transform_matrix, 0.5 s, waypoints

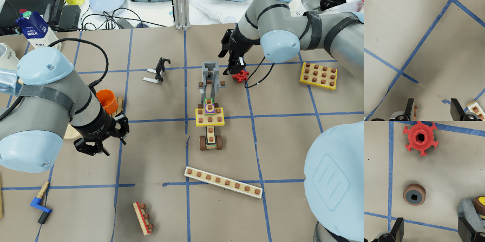R 693 -142 137, 5 31 -95, -98 -14 -10, 69. L 385 192 201, -12 -8 -99, 58 -82 -1, 49. Camera 177 -20 802, 42 4 -91, -2 -100 -5
right matrix: 0.168 -0.984 0.054 0.693 -0.941 -0.144 0.307 -0.142 -0.294 -0.103 -0.950 0.137; gripper: 0.069
left matrix: 0.809 0.576 -0.118 0.385 0.571 -0.817 -0.077 0.192 -0.140 -0.005 -0.990 0.201; gripper: 0.049

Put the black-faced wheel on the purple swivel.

right matrix: -0.034 -0.999 0.010 0.730 -0.926 0.035 0.375 -0.115 -0.375 0.004 -0.927 0.053
left matrix: 0.809 0.576 -0.118 0.385 0.571 -0.817 -0.077 0.192 -0.141 -0.005 -0.990 0.201
